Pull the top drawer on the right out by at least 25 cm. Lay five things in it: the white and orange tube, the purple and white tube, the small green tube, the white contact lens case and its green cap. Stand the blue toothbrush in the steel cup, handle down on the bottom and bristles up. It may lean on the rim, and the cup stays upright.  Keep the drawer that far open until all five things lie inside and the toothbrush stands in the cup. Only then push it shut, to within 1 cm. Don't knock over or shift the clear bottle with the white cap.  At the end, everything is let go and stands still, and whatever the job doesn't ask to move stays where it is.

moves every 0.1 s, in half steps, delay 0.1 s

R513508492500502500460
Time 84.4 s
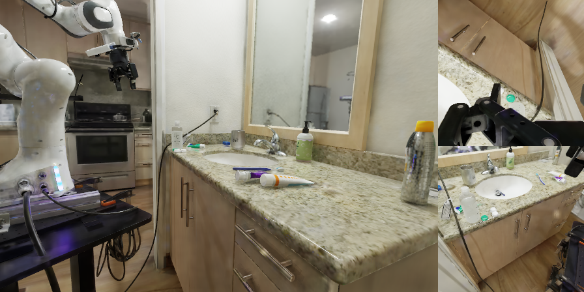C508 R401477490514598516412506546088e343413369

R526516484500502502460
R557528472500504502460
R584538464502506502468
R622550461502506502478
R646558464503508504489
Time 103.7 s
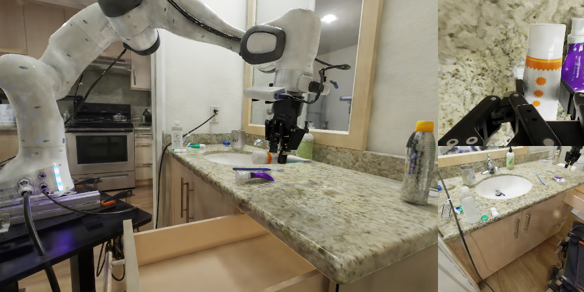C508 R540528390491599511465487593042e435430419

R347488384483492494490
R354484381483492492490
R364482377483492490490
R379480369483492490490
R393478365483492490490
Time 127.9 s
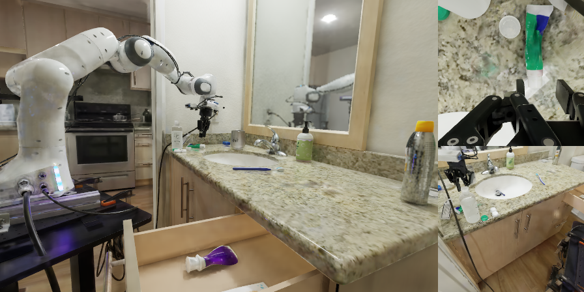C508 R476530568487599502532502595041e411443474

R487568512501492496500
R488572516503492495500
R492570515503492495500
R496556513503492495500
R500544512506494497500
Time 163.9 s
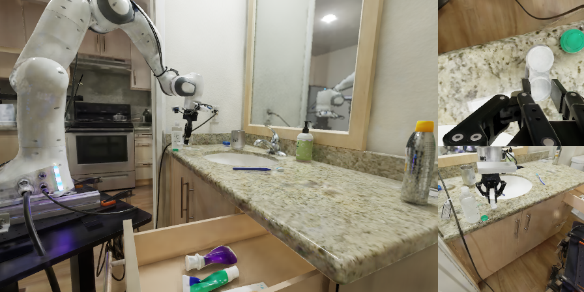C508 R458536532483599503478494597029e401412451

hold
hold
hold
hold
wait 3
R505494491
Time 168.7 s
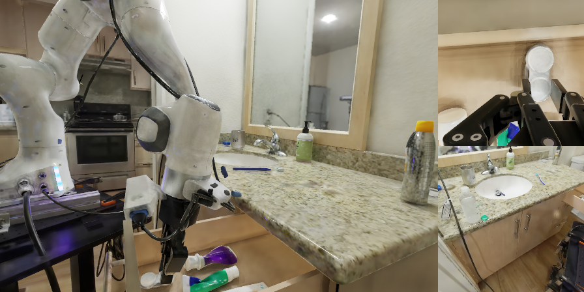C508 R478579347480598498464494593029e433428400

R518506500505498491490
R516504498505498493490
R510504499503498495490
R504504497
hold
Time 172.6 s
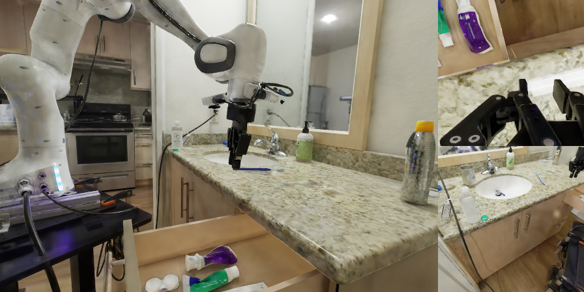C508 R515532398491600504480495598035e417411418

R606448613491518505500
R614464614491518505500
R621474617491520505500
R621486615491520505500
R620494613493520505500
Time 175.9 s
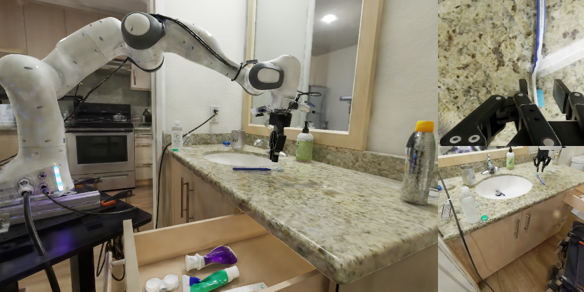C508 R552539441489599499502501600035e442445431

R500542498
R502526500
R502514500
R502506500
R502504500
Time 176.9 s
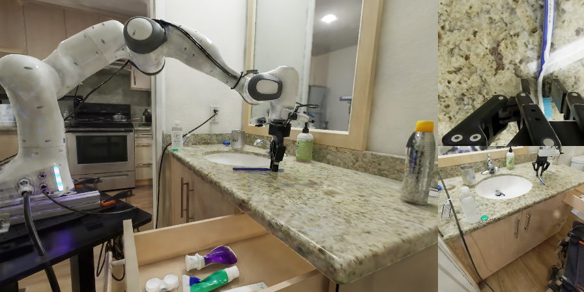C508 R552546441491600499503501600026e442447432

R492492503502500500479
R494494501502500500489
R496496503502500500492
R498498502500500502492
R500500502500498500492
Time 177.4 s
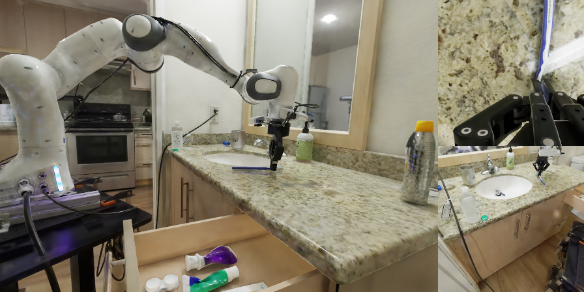C508 R552546440491600500503501600007e442446432

hold
hold
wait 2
R502482498500498498492
R503464495501496494492
R504428497500490488493
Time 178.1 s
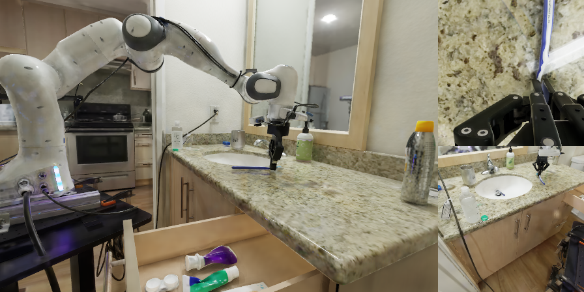C508 R552545441492600500503500600007e441444432

R502400498500486482493
R492376517499482476492
R485364534498478470493
R473380566498476468492
R464398592497476466492
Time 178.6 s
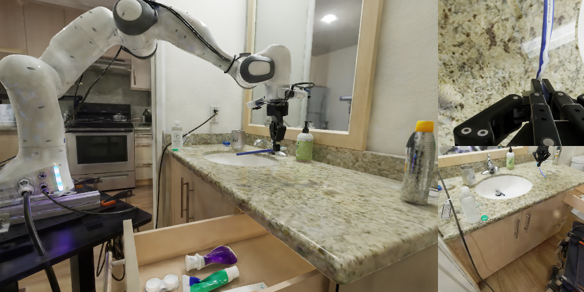C508 R555526446506600502495498600007e434433433

R458420619497474466492
R456434635499474464492
R457440645501474464492
R460440649503474463493
R464438648505476463493
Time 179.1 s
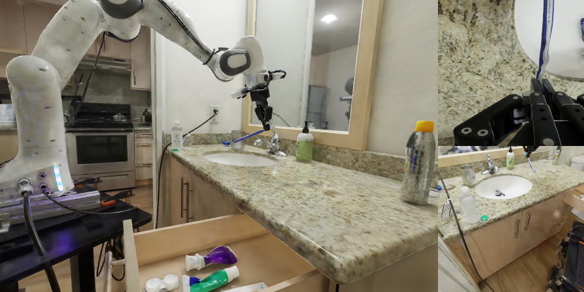C508 R550511473529595508478498598007e420419438

R468436650505478461493
R470436651507478463493
R473438655509478462493
R475440657511478462493
R479440658513478462493
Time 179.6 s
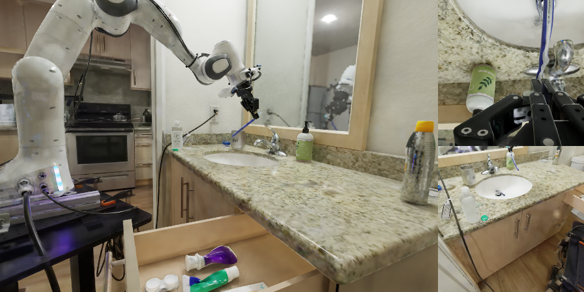C508 R544499504549585521462499593007e411414443

R481442660515476464493
R486444663517476463493
R490448667517476463493
R497452670517476463493
R504452677519474463493
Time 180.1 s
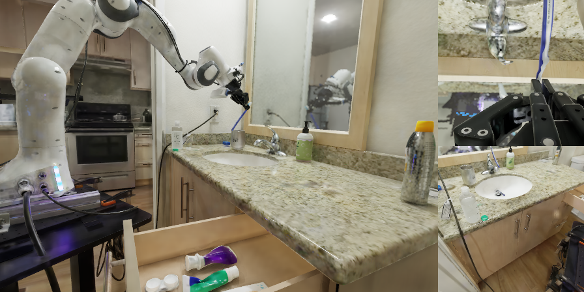C508 R538488535562568539448498585007e409416449

R509452682521474463493
R513456672519476465493
R518462659518478467493
R522470632514480472493
R523474612513484474493
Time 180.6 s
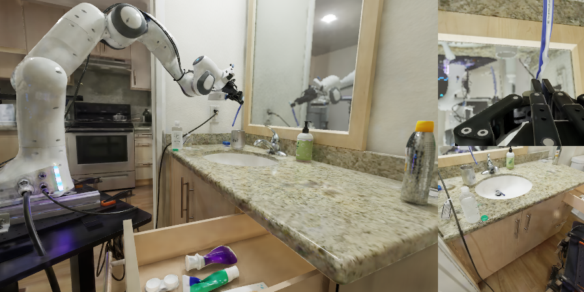C508 R533479564566550556436497577007e412424457

R527490579509488481493
R529502553506492483493
R529506532504494487493
R527504521501496490493
R522500515501496492493
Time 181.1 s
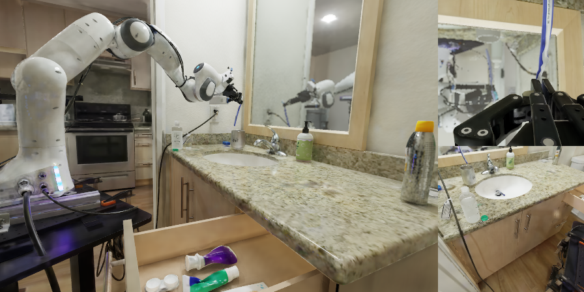C508 R533478575566542562432498574007e415432462

R520496513499496492493
R518496514499496492493
R516496514499496494493
R516498512499496494493
R512496511
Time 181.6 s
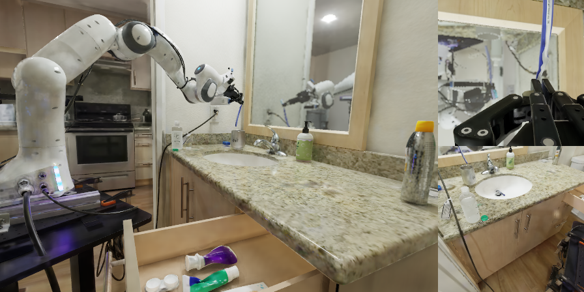C508 R535479576566541563431500573007e417434462

R509494507
R503494506
R499496504
R496498501
R496500499
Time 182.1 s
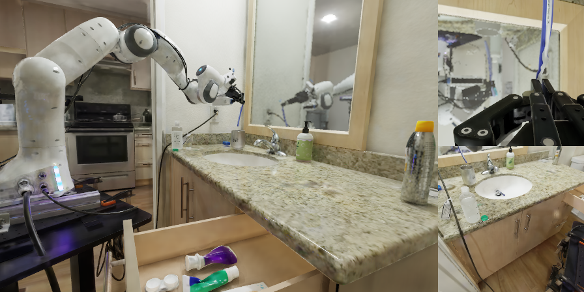C508 R537478577567539564431501572007e419436462

R495502497
R497502496
R497502496
R497502496
R497502496
R497502496
R497502496
R492510497495500505493
R485520496491500509493
R485544496491500509493
R486562498493500507493
R490586497495500505493
R494604499
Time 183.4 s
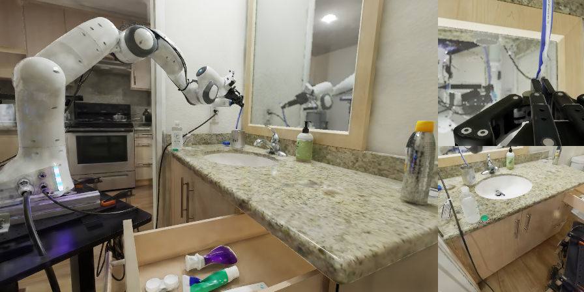C508 R535484577565543562430501572007e419437463

R498608500
R500608502
R501590504
R501572504
R503546506503500495493
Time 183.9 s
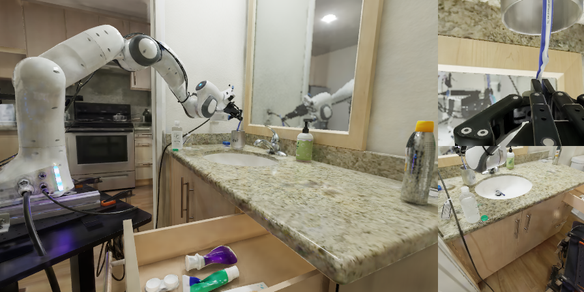C508 R534504576564547561430501572007e421443465

R505530507505500495493
R505512509503500495493
R506504511
R508498511
R508496511
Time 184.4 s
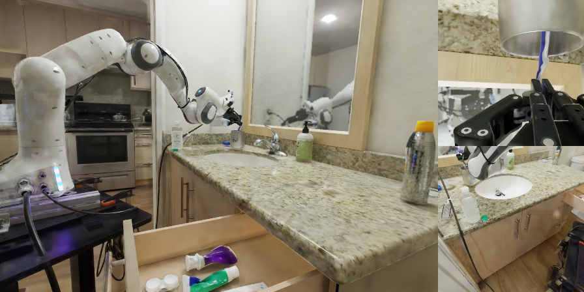C508 R534510575564546561430501572007e422447466

R507496509
R505496509
R505498509
R505498507
R503500504
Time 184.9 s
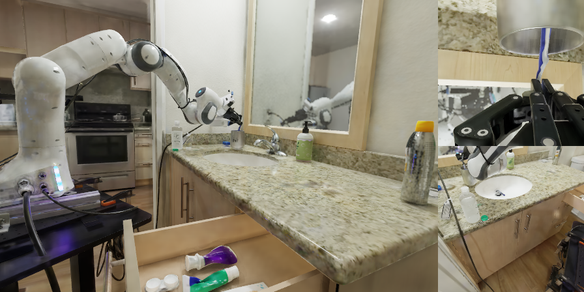C508 R534510576564545562430501572007e422448467

hold
hold
hold
hold
hold
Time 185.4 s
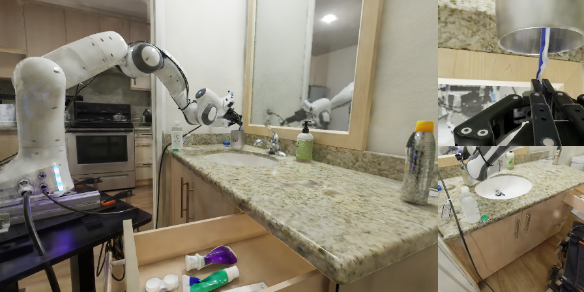C508 R535510577565544562430502571007e423449467

hold
hold
R500498498502502502529
R500498498502502502529
R500500498502502502527
R500500498500502502517
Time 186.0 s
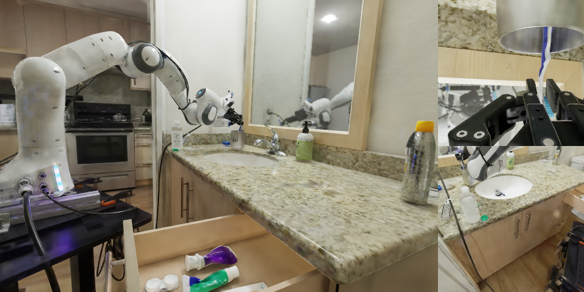C508 R535509577565544562430502572023e422449467

R498500498500502502508
hold
hold
hold
hold
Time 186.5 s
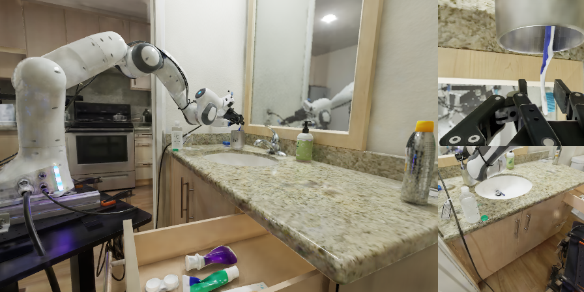C508 R535509577565544562431502572036e422449467

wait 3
R490490489498496502500
R481480480497494505500
R461468463493488507500
R440458448487480510500
R416472435482472515500
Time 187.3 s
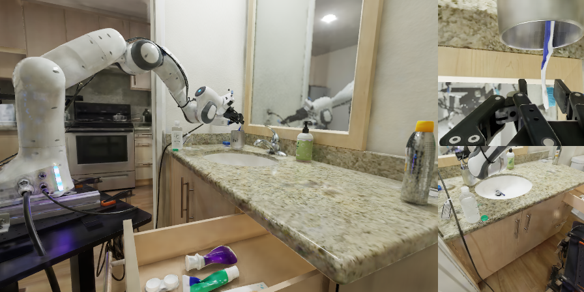C508 R534507575564545563430500571036e423445464

R397490423476464517500
R371512413468456518500
R352526407464452517500
R337532403462450515500
R327534404461448511500
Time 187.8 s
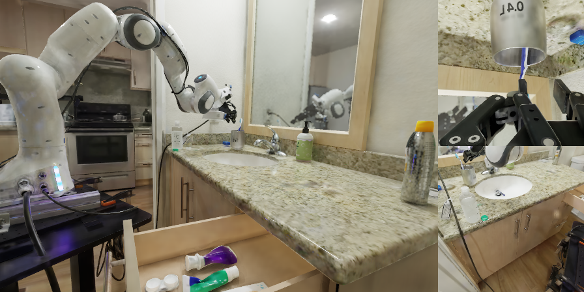C508 R517508563544560567417497556036e428429442

R324532407463450509516
R326528409464452505516
R329526412466454503512
R333522414468458500500
R335520418469460498500
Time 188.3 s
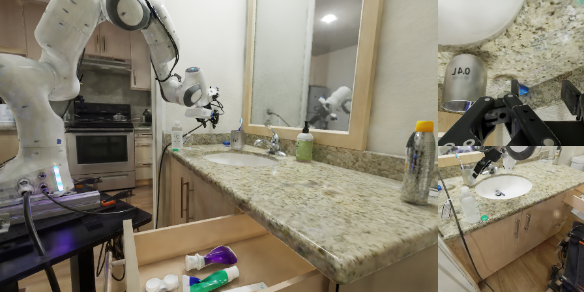C508 R486516549518576563405496532052e426419422

R340518419471464496500
R349514426473466492500
R357512431477470491500
R383514443478474489500
R407516456482478488500
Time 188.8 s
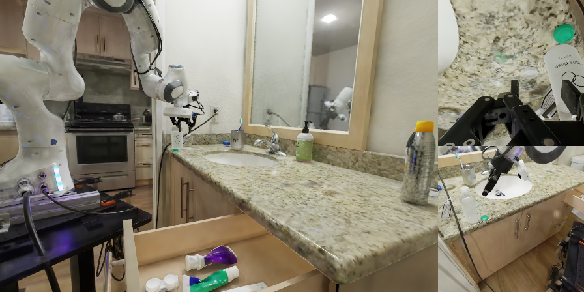C508 R454522538502585553401494513052e418411413

R440528478486482488500
R466536499488486487500
R490532514492488487500
R507524525498490486500
R520502528502492488500
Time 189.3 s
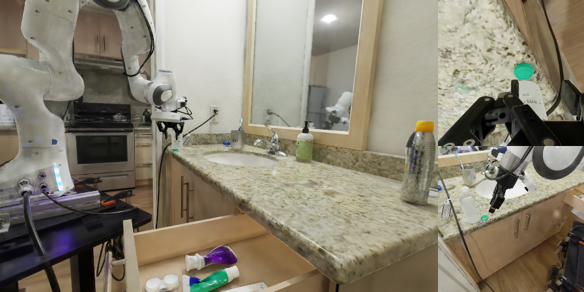C508 R439532533497590544400495505052e413409416

R528486526504494487500
R532476524504496487500
R529472522504496487500
R527472521504496487500
R525472521504494487500
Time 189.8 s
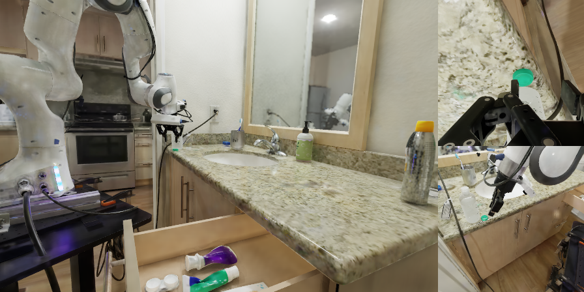C508 R439534534498590544400495504052e414409420

R521478517505496489500
R514486510503496494500
R506494503
hold
hold
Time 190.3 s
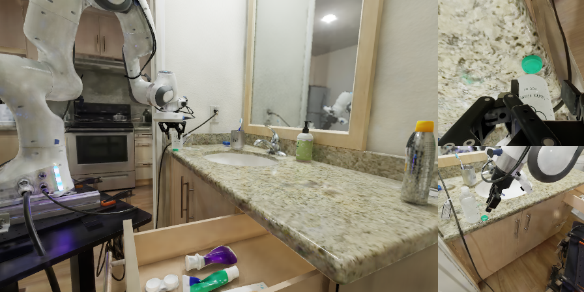C508 R442531537501589545400500502052e413409420

hold
hold
R499516504
R499530510
R499548522
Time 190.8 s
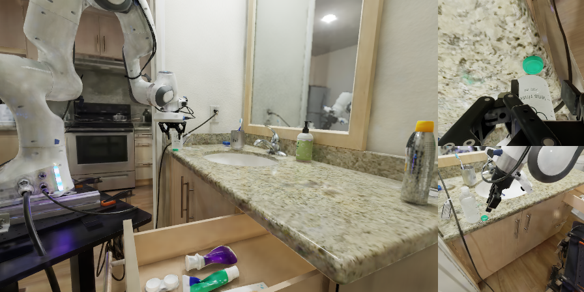C508 R443532536502589545400501502052e413409421

R496560533500498502500
R493560537
R491556538
R492548533501502508500
R494542531501504508500
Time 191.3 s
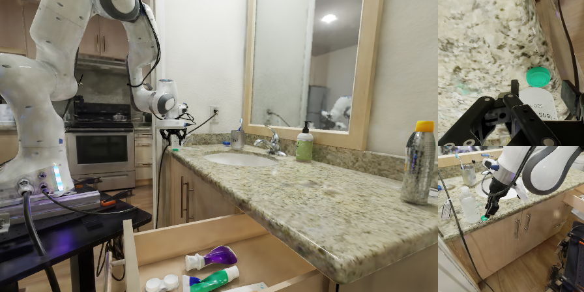C508 R443540539502589545400503499052e416412429

R493530523501504508500
R493522519503504506500
R492516513501504506500
R491514509501506506500
R491512509501506508500
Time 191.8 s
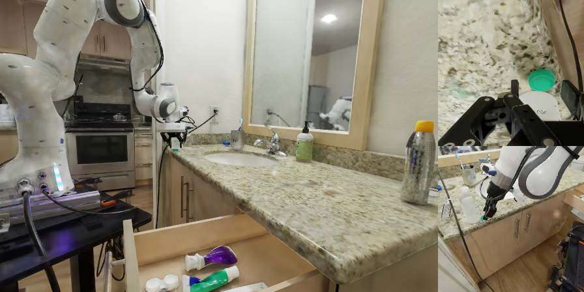C508 R444543542502589545400503498052e418414432

R491512507501506508500
R491512507501504506460
R493508507501502504460
R497504505500500502460
R498500502500500500462
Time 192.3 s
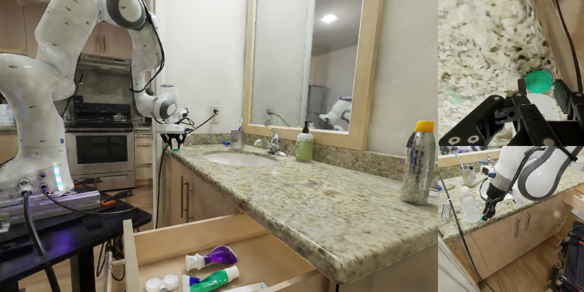C508 R442545543501589545400500501033e419416433

R500500500500500500471
R499502496500500500472
R499502496500500500472
R499502496500500500472
R499502496
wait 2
R499502496
R499490490
R498480486
R499464476
R498450468498500500474
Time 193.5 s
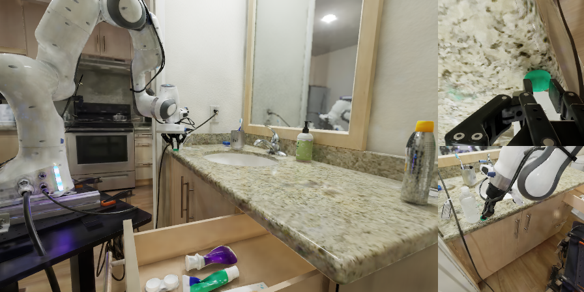C508 R443544543501588547400500501020e419416432

R497450464496498499484
R497454464494496497495
R500500500500500500500
R500500500
R499504504
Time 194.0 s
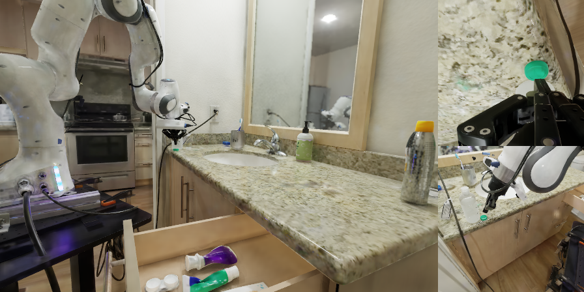C508 R443539541500588548400499503000e419414426

R499494506
R503490506
R503490506
R503490506502500500540
R503490506502500500540
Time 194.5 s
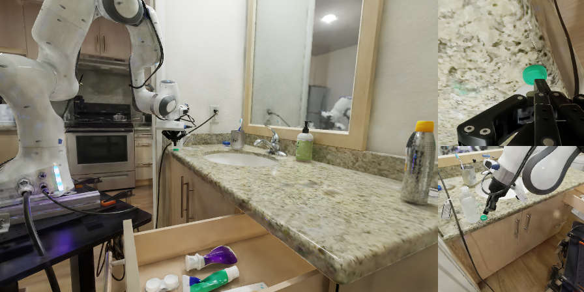C508 R443540541499588548400498503002e420414427

R503490504502500498540
R501492504500498498536
R500494502500498498527
R500494500500498498517
R502496498498498498508
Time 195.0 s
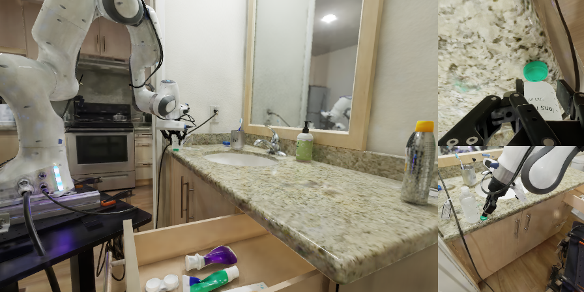C508 R443539542499587549400498503046e419414427

R502496498
R501498496
R501500496
R501502494
R499504494
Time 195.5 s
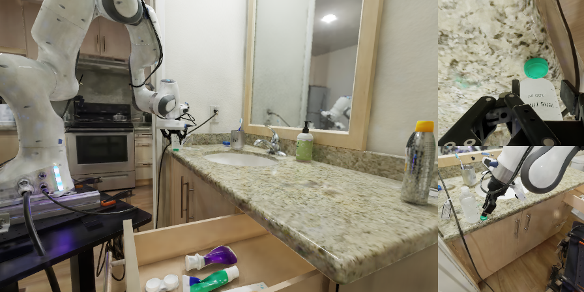C508 R443538542500587549400499502050e419414427

R499504496
hold
R501508504502498500500
R501516510506496499500
R502526518510494497500
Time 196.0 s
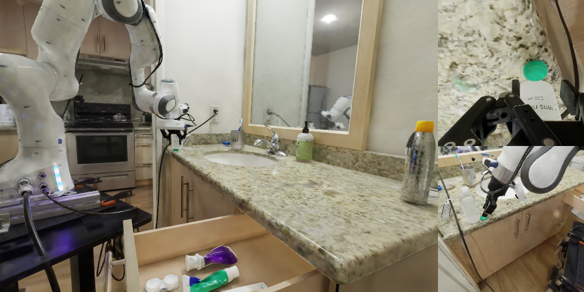C508 R443538542500588548400499502050e419414427

R501534524514492496500
R500534528514492498500
R498532529512492498500
R500526526510494499500
R499522524510496499500
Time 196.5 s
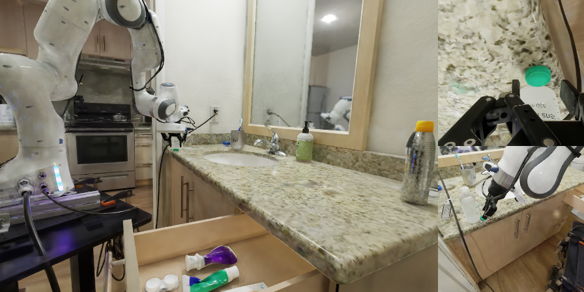C508 R443542543500586550400500499050e421416429

R499518522508496499500
R498514518508496499500
R500512516508496499500
R500512514506498499500
R500512514506498499500
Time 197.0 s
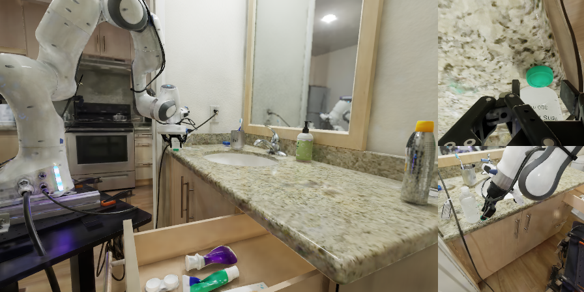C508 R443543544500586551400501498050e422417430

R498512514506498501500
R498512512506498501500
R497508508
R499504506
R501500504
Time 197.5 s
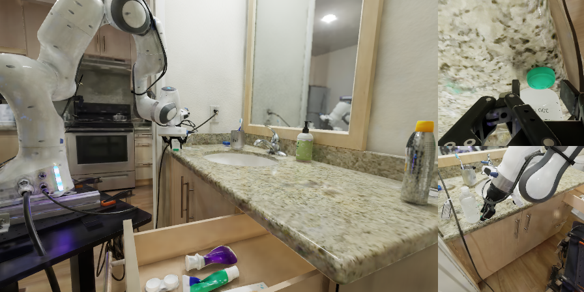C508 R443544545499585553400501497050e424419431

R500496502
R500496500
R500496498
R499496496
R499498496
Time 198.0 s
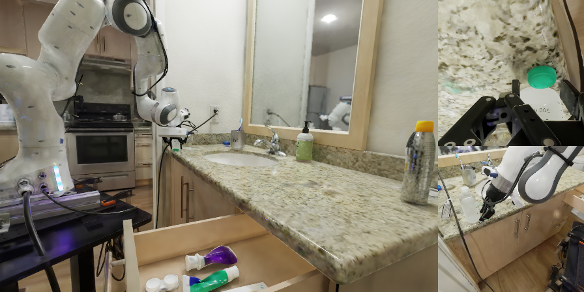C508 R443545546499584554400500497050e425420431

R499498496
R499498496
R499498496
R499500492
R499502490
R498504488
R498506486
R496504486
R496504488
